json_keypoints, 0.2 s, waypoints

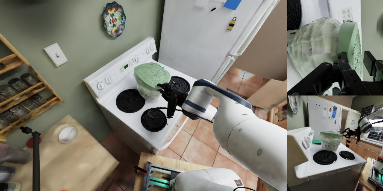R 462 253 234, 55 81 -20, 22 10 97, 30. Camera -43 250 799, 59 12 -80, 21 -98 0
{"arm": {"points": [396.0, 156.0, 258.1, 456.6, 250.7, 209.2, 467.7, 255.5, 257.9]}}

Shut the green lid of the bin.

{"arm": {"points": [399.9, 157.7, 259.6, 460.7, 252.5, 211.1, 471.6, 257.1, 259.7]}}
